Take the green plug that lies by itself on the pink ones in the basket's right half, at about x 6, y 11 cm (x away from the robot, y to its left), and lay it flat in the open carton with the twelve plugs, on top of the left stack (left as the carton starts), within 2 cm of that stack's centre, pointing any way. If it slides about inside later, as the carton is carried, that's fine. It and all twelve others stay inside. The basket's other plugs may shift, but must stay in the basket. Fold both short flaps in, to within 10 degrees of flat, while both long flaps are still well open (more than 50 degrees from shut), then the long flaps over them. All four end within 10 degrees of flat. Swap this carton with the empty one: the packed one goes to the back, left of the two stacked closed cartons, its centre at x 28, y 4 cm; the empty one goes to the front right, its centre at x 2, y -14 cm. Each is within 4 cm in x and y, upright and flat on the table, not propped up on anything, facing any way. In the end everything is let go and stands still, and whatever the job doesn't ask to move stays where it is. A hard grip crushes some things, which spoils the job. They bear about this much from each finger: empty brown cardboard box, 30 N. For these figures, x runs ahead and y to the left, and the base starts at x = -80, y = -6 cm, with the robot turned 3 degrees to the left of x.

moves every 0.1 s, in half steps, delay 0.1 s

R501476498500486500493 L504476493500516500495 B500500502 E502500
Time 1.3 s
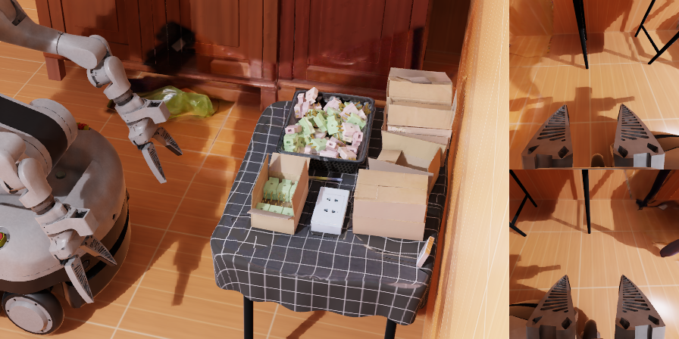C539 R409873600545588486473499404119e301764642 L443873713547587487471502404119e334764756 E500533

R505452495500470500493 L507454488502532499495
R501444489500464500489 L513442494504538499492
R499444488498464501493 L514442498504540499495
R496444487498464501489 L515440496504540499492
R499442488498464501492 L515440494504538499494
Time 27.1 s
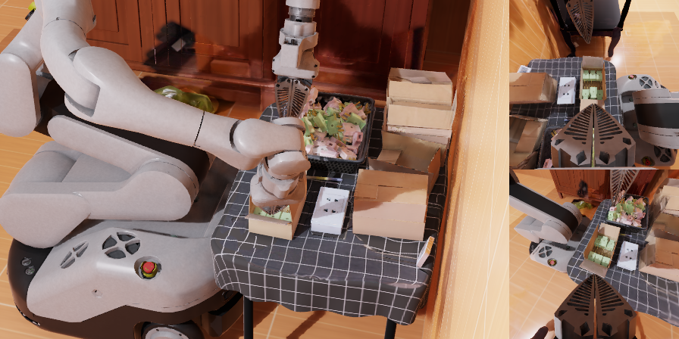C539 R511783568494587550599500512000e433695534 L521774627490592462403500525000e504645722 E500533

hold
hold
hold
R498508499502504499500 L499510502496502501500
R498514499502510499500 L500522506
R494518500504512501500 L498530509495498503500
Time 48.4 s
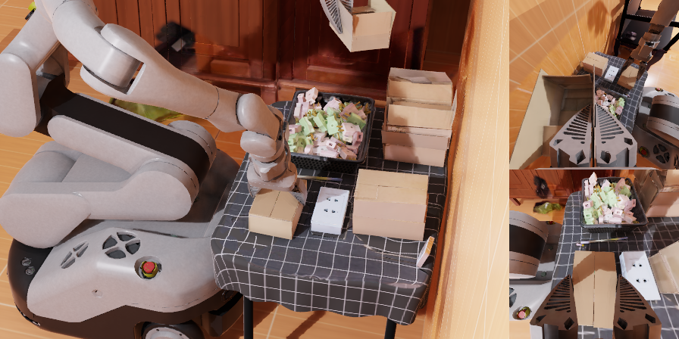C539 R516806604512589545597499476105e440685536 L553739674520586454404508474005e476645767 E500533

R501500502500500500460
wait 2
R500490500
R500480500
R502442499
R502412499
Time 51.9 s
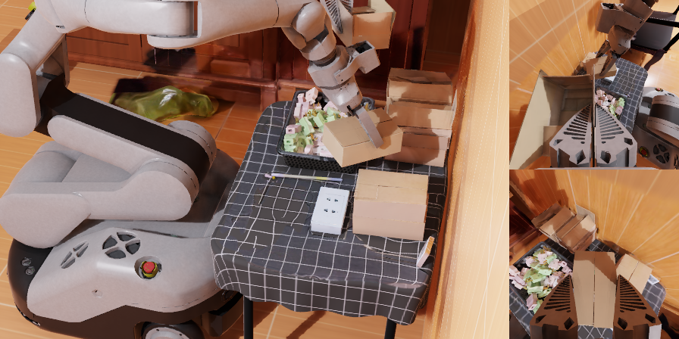C539 R565771620543589518540499408105e468676556 L553739674520586454404508474005e476645767 E500533

R528504511502516499490
R530504511499518498490e518520522
R530506513499520498490e521522526
R528512511500518500490
R525508510500516500490
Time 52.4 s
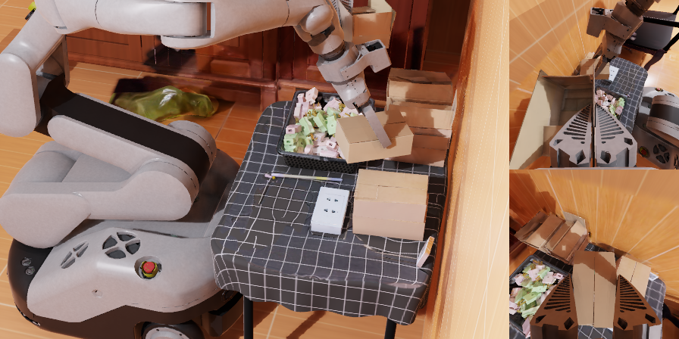C539 R572772622545589511524499403105e473680562 L553739674520586454404508474005e476645767 E500533

R528504511501518498490
R530506511501520498490
R532508510500520500490
R528506511500516500490
R526508512501516498490
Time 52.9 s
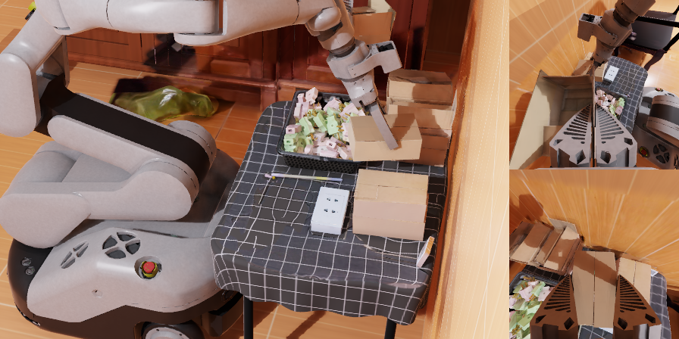C539 R578774624546589503508499400105e477683569 L553739674520586454404508474005e476645767 E500533

R525510510501520498490
R527514509499522498490
R521510509500516500490e513492536
R517514508500512500490e512488530
R528506503499510496490
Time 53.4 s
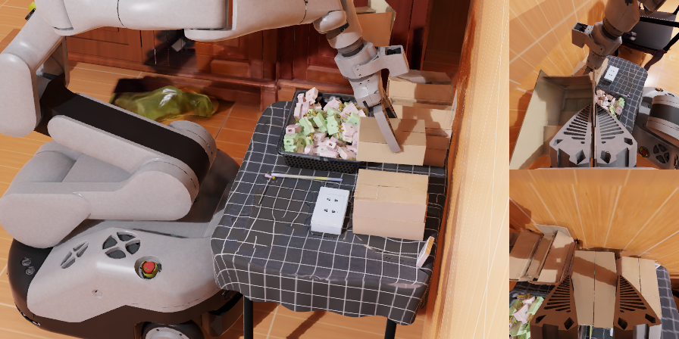C539 R583778626545589496492500400105e481685577 L553739674520586454404508474005e476645767 E500533

R528512503499510496490
R514516498499508498490
R508520498
R511526495499506498490e504504514
R513530495499506498490e505506517
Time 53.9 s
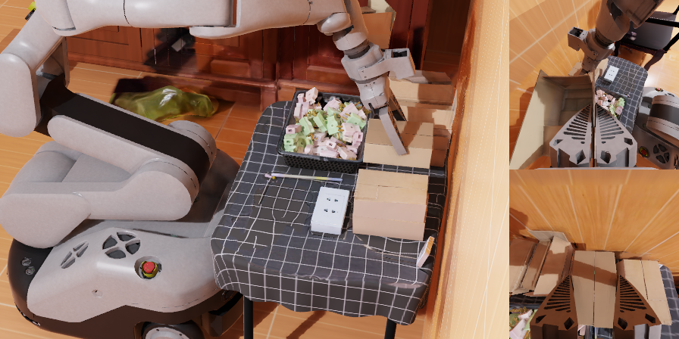C539 R587782626546588493486500401105e483687582 L553739674520586454404508474005e476645767 E500533

R515514500
R510518499499504498490
R507528496499506498490
R507532494499506498490
R508528492497506497490
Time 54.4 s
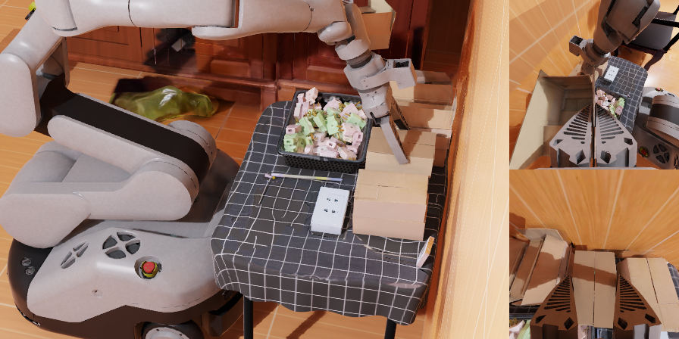C539 R589788626547588491482500402105e483690586 L553739674520586454404508474005e476645767 E500533

R507526494
R505528497
R507530494
R507528496
R505528497
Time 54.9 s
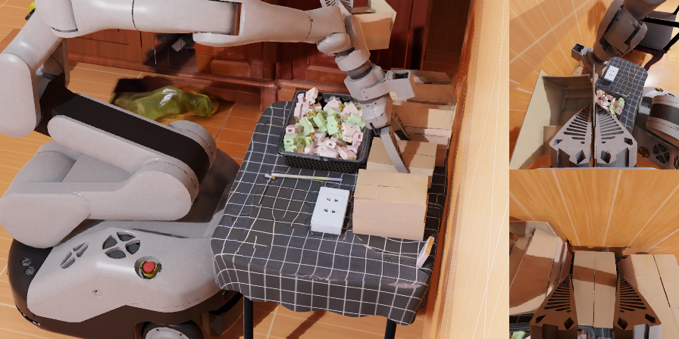C539 R590795626547587490479499402105e483695588 L553739674520586454404508474005e476645767 E500533

R503528497
R503530495
R503528495
R503526497
R503528497
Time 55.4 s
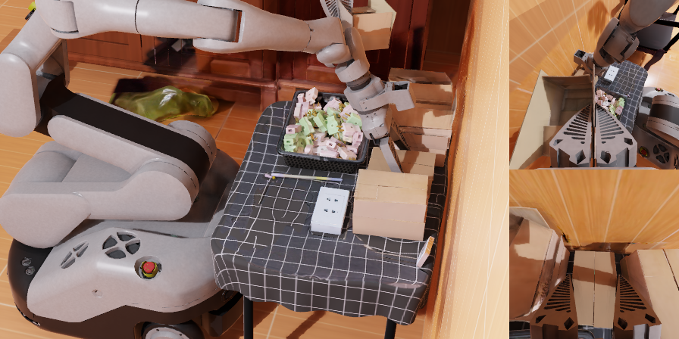C539 R590801626547587490480499402105e483699590 L553739674520586454404508474005e476645767 E500533

R503518497
R503506497
R501502498500500500516
R501502496500500500516
R501502498500500500515
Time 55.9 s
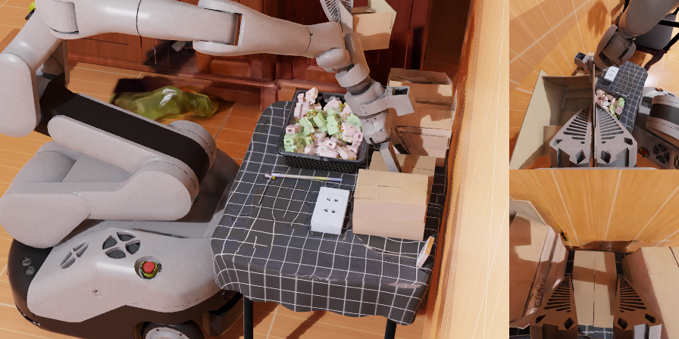C539 R591804625548587490479500402111e483702592 L553739674520586454404508474005e476645767 E500533

hold
hold
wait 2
R498486499
R496472499
R499460498
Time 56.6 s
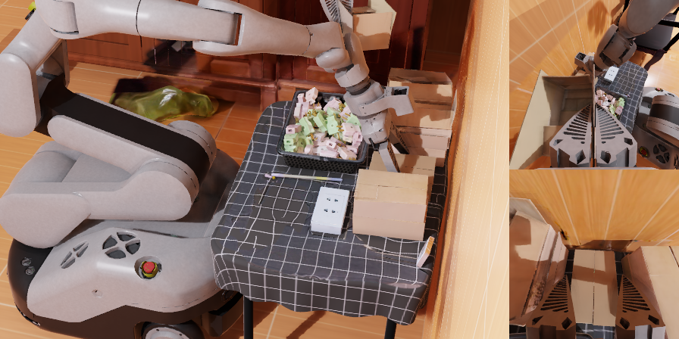C539 R590803625547588490480499402119e483700590 L553739674520586454404508474005e476645767 E500533

R504456501
R497430503500496492500
R487402507498492486500
R488398476499484488500
R487408450502476491500
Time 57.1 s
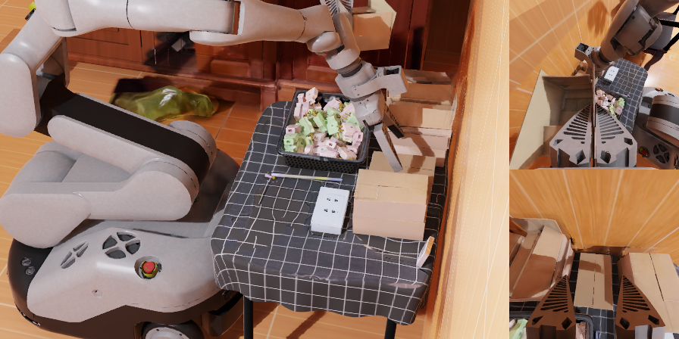C539 R586789626551585492486499401119e481689580 L553739674520586454404508474005e476645767 E500533

R482420424500474494500
R480424416499472496500
R481426412499470498500
R481426412501470498500
R480428414501472498500
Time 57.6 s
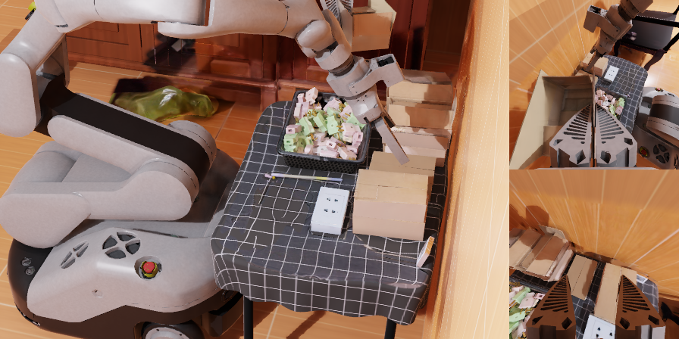C539 R581772609554584507513499401119e470674559 L553739674520586454404508474005e476645767 E500533

R478428415499472498500
R478428415499470498500
R480428414501470498500e448492458
R490452447501486498500e469502475
R496482478
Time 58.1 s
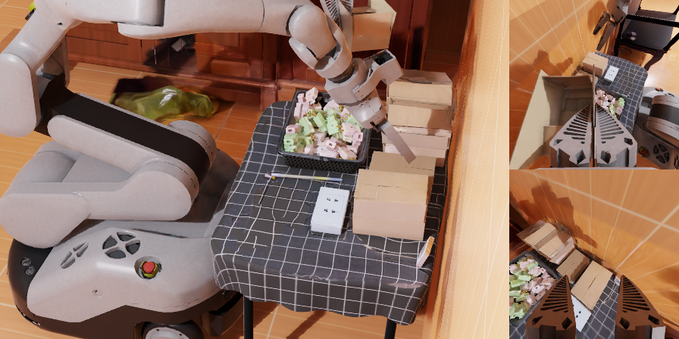C539 R575757590551583521540499408119e457667547 L553739674520586454404508474005e476645767 E500533

R500492500
R502494501
R502494501
R502494501
R502494501
R502496501
hold
